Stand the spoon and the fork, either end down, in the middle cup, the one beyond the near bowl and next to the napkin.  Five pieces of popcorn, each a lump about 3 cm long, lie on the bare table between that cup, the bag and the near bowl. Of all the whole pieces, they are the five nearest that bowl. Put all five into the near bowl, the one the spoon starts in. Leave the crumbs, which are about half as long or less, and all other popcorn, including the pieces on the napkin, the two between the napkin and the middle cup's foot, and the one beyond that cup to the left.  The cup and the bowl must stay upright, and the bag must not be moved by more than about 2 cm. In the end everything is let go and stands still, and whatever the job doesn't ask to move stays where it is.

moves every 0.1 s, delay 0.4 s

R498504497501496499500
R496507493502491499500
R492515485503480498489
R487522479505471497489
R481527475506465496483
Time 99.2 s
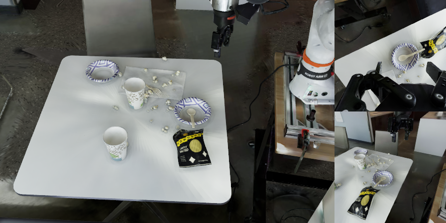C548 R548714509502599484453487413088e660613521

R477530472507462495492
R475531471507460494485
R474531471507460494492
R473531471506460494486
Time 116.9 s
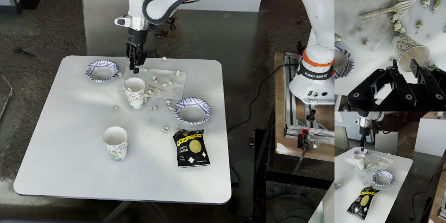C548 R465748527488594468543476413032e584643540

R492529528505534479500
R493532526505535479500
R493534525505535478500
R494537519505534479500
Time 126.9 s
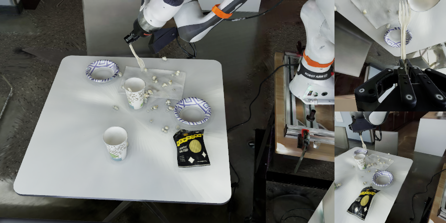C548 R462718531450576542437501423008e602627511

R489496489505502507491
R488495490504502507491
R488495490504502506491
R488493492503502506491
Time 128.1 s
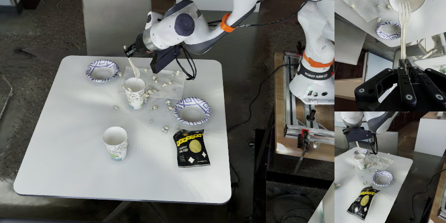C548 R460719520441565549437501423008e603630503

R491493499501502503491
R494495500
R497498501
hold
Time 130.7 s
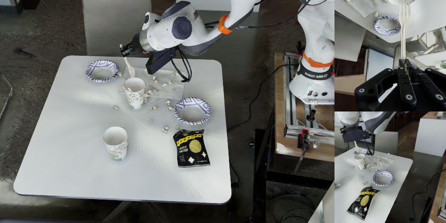C548 R457717520440562551435500424008e601631501

R497542497
R495537497
R494531498
R494527498
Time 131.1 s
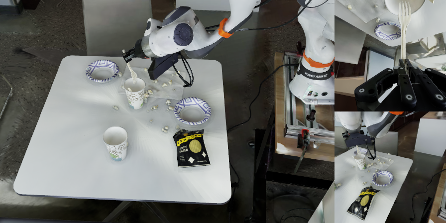C548 R459727519441562551435500424008e599633499

R493521499
R493518499
R492515500
R491513500
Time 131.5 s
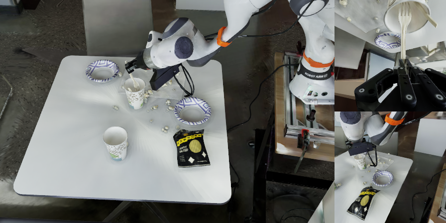C548 R460737518442563551435501424008e596637496

R491512499
R491510499
R491509499
R490509499
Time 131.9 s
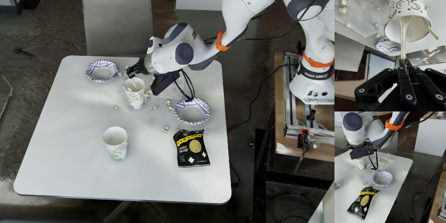C548 R461742518442563551434501424008e595640495

R490507499
R490505499
R489503499501498502491
R489502498501498502491
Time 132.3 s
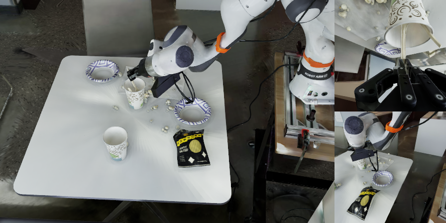C548 R461745518442564551434501425008e594641494

R489501498501498502491
R489501499501498502491
R490501499501499502523
R493501499501499502523
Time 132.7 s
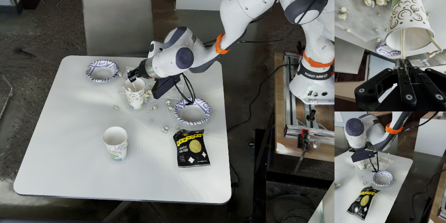C548 R462746518442564551434501424008e593642494

R496501498501500501522
R499500498501500501512
hold
R502499501
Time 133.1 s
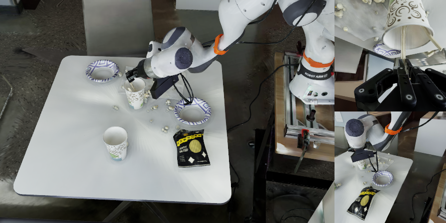C548 R459746519440562550436500423019e593643493

R502499502
R502499502
R502500502
R503500501
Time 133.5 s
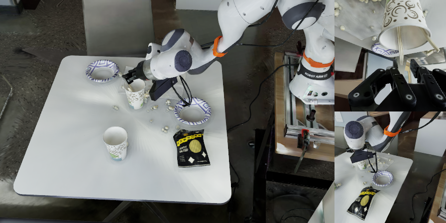C548 R458746518439561551436500423031e592645492

R503500501
R503500501
R503500501
R503500501
R503500501
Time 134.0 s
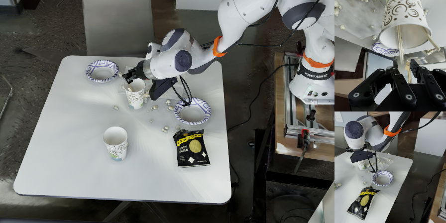C548 R458746518439561551436500423031e592645492

R503500500
R502500500
hold
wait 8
R506495497497502497500
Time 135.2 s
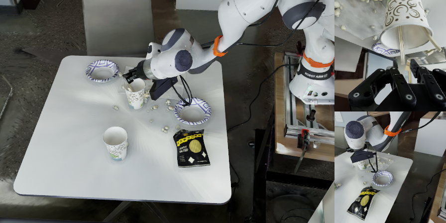C548 R459746518440561551436500423031e593644492

R511490496493505495500
R530490495486510490500
R548491495480514486500
R563499496475516483506
R572506497472517481506
R574516498471517480507
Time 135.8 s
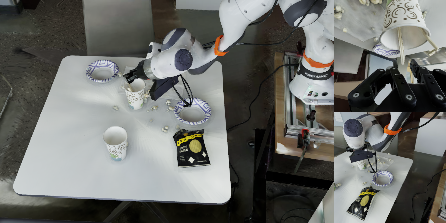C548 R461745517444565551432498427031e594641495

R573524499471518480500
R563534500472517482500
R554542501473517483500
R537546502476516485500
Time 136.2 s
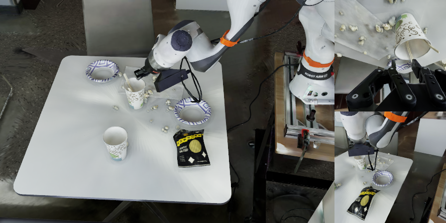C548 R479746515465585540418493443038e599631504

R524547503478514486500
R510541503482512489500
R500539503485510491500
R494532503489508494500
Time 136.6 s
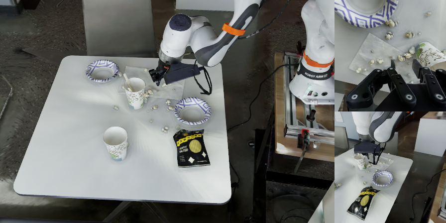C548 R497757514487597519409495460040e602627513

R489525502492506496500
R487518502495504497500
R487513503497502498500
R487510503497502499500
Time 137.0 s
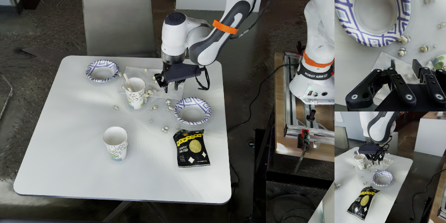C548 R503766514498600504405499470040e598629517

R488509504
R489509505
R489509506
R490509506
